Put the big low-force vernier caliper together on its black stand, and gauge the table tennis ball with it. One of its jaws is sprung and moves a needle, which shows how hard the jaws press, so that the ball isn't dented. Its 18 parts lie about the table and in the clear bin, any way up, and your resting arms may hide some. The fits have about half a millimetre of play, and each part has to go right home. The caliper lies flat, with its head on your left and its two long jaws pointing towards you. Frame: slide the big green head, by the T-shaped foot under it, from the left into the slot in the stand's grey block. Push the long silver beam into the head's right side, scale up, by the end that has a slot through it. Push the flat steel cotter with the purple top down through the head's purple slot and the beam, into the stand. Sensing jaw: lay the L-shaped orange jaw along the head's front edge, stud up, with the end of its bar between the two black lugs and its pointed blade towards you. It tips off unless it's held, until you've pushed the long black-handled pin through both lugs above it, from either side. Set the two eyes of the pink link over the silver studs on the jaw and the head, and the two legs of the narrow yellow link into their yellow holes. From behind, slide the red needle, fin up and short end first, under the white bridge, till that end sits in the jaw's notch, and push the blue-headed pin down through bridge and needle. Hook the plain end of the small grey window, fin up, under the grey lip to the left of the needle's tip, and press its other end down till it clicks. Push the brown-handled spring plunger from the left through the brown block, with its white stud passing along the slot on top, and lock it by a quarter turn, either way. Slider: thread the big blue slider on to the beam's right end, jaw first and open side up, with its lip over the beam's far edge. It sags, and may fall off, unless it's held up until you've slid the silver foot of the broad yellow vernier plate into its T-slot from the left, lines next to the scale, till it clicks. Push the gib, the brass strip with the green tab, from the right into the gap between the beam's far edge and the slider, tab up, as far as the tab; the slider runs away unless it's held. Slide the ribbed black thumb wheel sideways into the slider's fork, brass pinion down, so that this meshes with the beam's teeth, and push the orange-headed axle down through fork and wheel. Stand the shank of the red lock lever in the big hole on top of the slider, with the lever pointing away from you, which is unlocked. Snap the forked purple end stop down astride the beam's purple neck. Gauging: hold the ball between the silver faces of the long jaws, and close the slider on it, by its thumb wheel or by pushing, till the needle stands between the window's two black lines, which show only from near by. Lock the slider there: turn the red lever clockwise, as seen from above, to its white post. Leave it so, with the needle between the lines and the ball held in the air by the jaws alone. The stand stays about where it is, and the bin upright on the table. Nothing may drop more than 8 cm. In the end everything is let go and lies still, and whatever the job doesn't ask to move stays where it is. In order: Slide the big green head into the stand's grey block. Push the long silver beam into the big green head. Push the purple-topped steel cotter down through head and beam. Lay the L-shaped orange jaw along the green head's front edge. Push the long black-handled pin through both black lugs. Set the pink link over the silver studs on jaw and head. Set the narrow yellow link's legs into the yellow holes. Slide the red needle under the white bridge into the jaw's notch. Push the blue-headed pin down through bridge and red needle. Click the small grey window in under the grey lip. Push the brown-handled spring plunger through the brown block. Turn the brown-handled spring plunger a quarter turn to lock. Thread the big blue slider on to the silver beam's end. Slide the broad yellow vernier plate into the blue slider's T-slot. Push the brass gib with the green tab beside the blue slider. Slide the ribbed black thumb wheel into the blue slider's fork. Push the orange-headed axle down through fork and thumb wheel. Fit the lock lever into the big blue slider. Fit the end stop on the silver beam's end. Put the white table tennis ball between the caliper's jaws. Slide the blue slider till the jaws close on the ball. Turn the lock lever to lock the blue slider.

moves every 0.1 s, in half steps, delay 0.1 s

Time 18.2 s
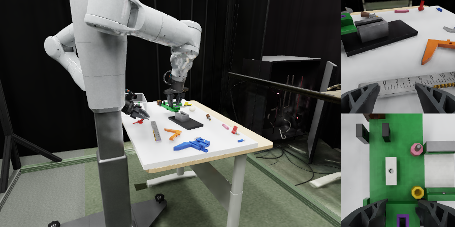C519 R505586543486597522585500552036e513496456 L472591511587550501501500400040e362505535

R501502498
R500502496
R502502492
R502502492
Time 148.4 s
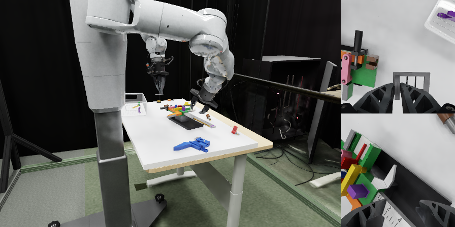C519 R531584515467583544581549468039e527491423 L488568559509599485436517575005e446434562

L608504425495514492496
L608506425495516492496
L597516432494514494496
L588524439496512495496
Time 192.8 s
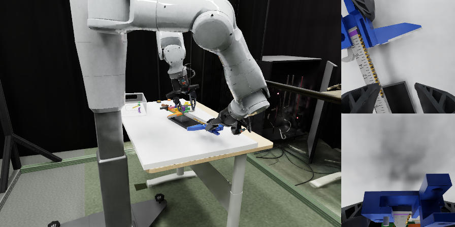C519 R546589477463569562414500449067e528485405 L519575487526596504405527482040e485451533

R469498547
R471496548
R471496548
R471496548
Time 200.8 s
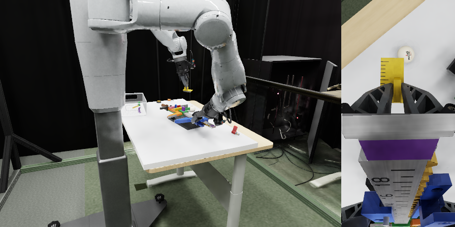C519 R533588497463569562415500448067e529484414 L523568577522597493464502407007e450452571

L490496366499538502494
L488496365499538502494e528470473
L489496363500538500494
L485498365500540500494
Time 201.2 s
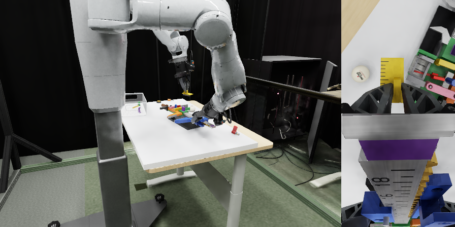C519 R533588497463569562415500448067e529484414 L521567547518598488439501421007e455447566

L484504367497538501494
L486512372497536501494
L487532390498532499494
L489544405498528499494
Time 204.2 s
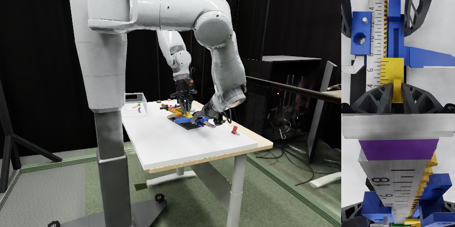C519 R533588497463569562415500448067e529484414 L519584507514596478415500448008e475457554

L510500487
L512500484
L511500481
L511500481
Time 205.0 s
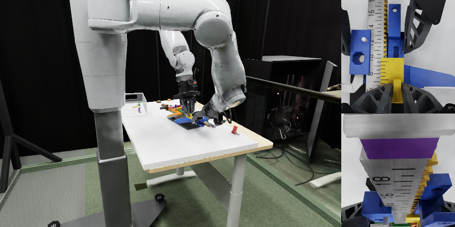C519 R533588497463569562414500448067e529484414 L523585501514597478415500447008e479459550

L511500481
L510500483
L509498485
L507498488
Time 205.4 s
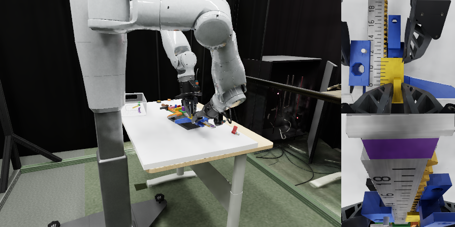C519 R533588497463569562414500448067e529484414 L525585498514597478415500447008e480460549

L506498490
L507498492
L506500494
L502498497
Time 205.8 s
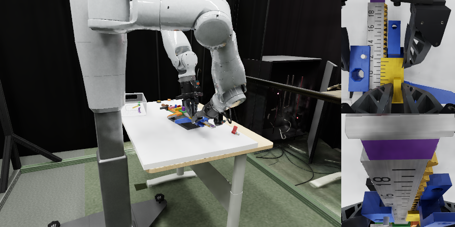C519 R533588497463569562414500448067e529484414 L526585497514597478415500447008e481460548

L502498497
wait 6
R500500500500500500514 L501500498500500500514
L500500500
R501502498500500500510 L499500502501500498506
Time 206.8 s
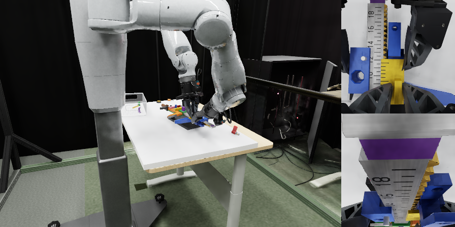C519 R533588498463569562415500448072e529484414 L526585497514597478415500447014e481460548

R503504495
R503504495
R503504495
R503504495
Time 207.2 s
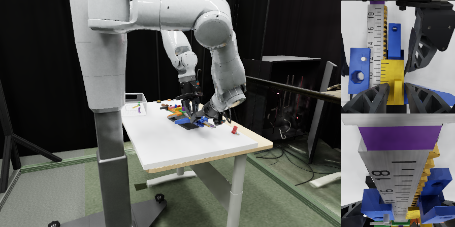C519 R533588498463569562415501448078e529483414 L526585497515597478415501448017e481460548

R502504497
R499488497 L497484505
R499472497 L495468509
R503456490485502493500 L474454531504506498505
R501450482471506487500 L455448552508514498505
R500442477460508478500 L428460578514524497500
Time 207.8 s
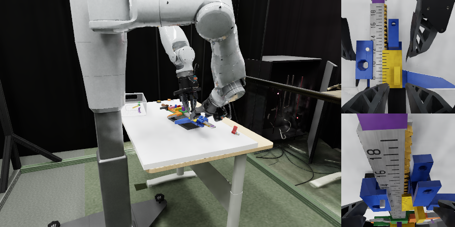C519 R533583495465575557414498450078e529476413 L522578501515597480413503451020e476454551

R498446468450510475500 L414474593516528496500
R495452474456508476488 L401488599519528500500
R496460479464506478488 L403494600520530498500
R498474485474504485493 L400498601519530500500
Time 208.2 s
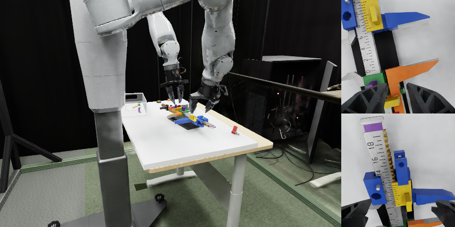C519 R532574489482594531409497458071e527458415 L505573520515598489405511472021e464442557

R500482493486502489500 L399500602519528500500
R501490498494500494500e497494501 L401500602519528500500
R499494502 L400500601520528502500e468460488
R500498500 L400498604519528504500e478464482
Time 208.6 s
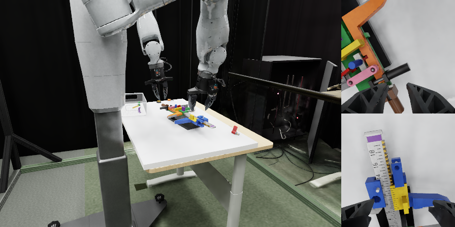C519 R532571488489597522409499459067e525453418 L486573540515599499401515497021e454434558

L399498605520528505500
L398500607520528505500
L398500604520528505500
L401508602519526507500
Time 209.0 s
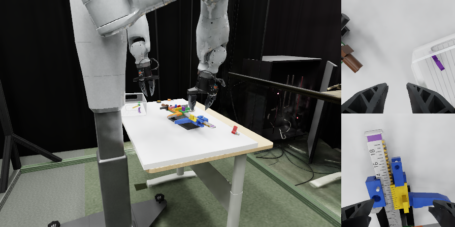C519 R532571488489597522409499459067e525453418 L467573561515599508403513523021e452430556

L403516596518524509500
L414536588516522508500
L420552578515520507500
L435560561512516507500
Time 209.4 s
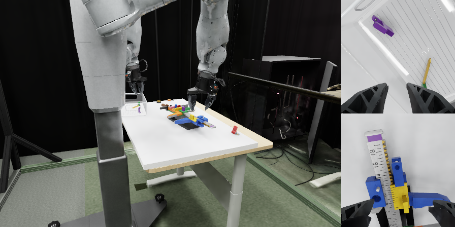C519 R532571488489597522409499459067e525453418 L450578579514597518409506542021e454436560

L448560548508512507500
L474548528505508503500
L490534517
L499518506
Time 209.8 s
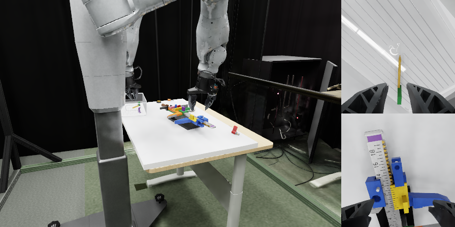C519 R532571488489597522409499459067e525453418 L441588587513597522413501548021e455448567

L500506504
hold
hold
L503514507
L504528512
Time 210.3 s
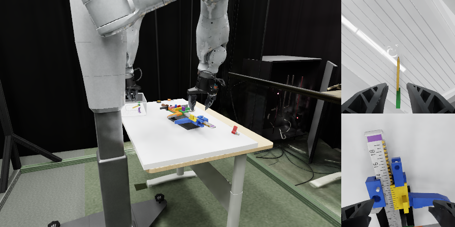C519 R532571487489597522409499459067e525453418 L441590588513597522413500549021e454451569

L505540515500502500500
L505546515
L504536509
L504524505
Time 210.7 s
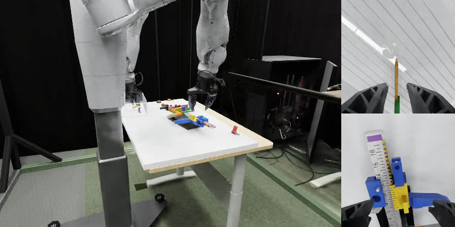C519 R532571487489597522409499459067e525453418 L442598591513597522413500550021e454457571

L502510501500502500491
L500504500500500500490
L500500500500500500482
L500500500500500500487
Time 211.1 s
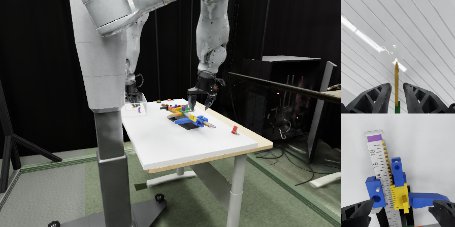C519 R532571487489597522409499459067e525453418 L443600591513597522413500550008e454460572

hold
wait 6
R496502500498510503500 L499484502
R494502499499520506500 L500466500
R485502498498538511500 L503432499
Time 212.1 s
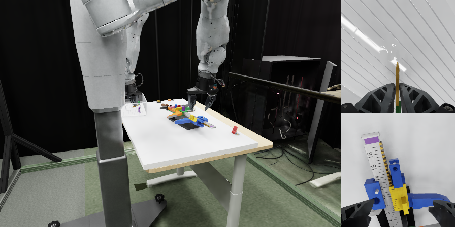C519 R531572487488597521407497464067e526454417 L442598591513597522413500550003e454457571

R479502497497552517500 L503408499
R473502495496562523500 L506404494500504500498
R473502495494568525500 L509410485499510502498
R471502494493570526460 L520430463497520501498
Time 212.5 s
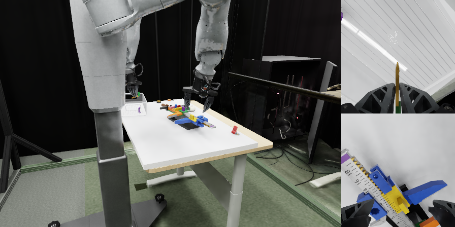C519 R528572486485596523402483505067e527457411 L443581590513597521415500552003e456443563

R469502493493570526460 L530444446497526501498
R470504491492568525468e502526466 L555464424493538500498
R470504491489568526486e501524471 L580476410491550499498
R471502494488568528495 L596488406492554498498
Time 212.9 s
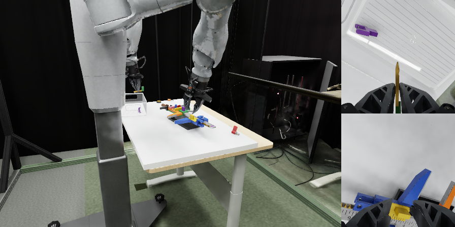C519 R522573484480594526423468555024e527462404 L452571577516598514430502571003e462433551

R472502492488568528500 L604494409492554498498
R475504492488568528500 L605498411493552496498
R472506488485566528500 L604498413494552494498
R472506488482566529500e498528473 L589498414495550492498
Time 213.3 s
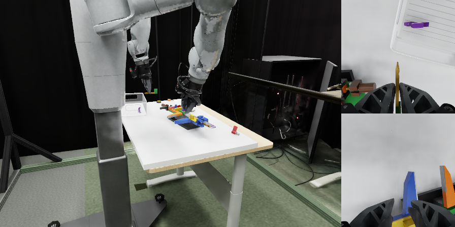C519 R516573483474592530469463587022e527465401 L472570559521598501461507592003e469430538

R472504488482566529500e496536467 L577498415496548491498
R469502493483566532500 L553500408497546489498
R470504491483566532500 L539500400497548489498
R475504492482562529500 L516502381496550491498
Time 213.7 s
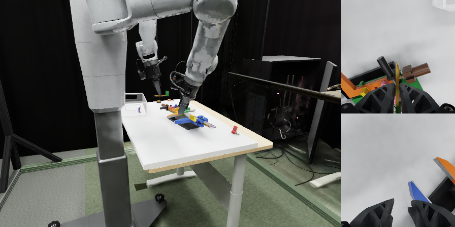C519 R510574481470590532524474594022e526470395 L486570541527596491496511599003e474430528

R473504491482558529500 L506500373497552486498
R478502494485548526500e492532474 L496502367497552486498
R481502496488538521500e493532477 L495504369498552485498
R485500498492526514500 L498518382498546485498
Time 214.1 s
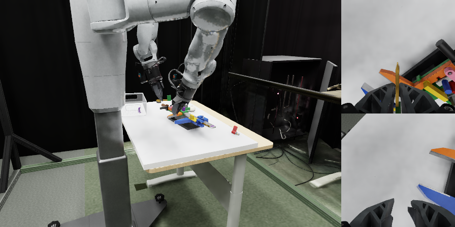C519 R505575479465587534565496576022e525475391 L489570512532592477539509592003e479433516

R489500498495516509500 L501530398499540486498e531540476
R495498501497508505500 L508548416500534488498e536556494
R499500502 L519558425497526489498
L517566440499524490498
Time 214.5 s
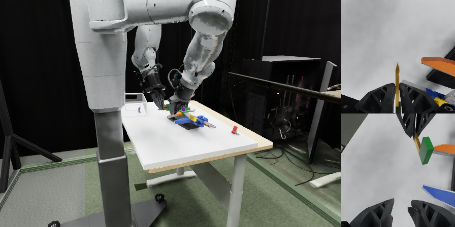C519 R504575479465587535570500571022e524476390 L491577497534589470559504581003e485441510

L515566451498522492498
L510548468499514495498e520554517
L509532482500508496498e512532538
L506514490
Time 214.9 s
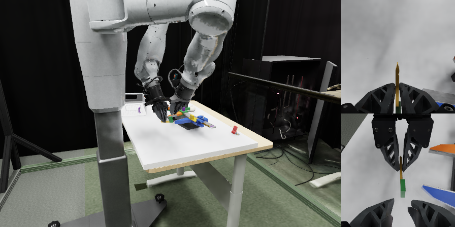C519 R504575479465587535570500571022e524476390 L494588488535587465570501572003e490454506

L501504494
hold
hold
R494510506
R487520511
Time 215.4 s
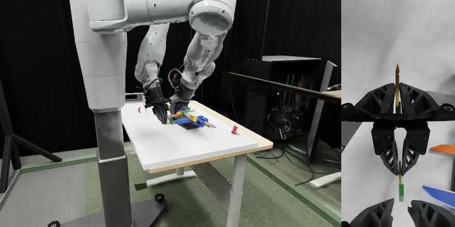C519 R504575479464587535570500571022e525477390 L494589487535587465570501571003e491456508

R483528513
R483532513502502501500
R487528511
R490520505
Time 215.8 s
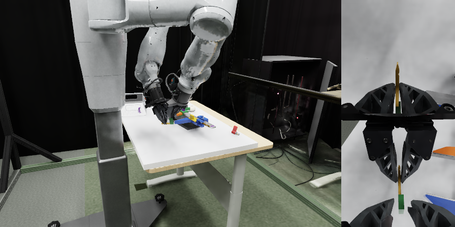C519 R501580482464586536571500571022e526480393 L494589487535587465570501571003e491456509

R496510502498500499493
R500504500498500499493
hold
hold
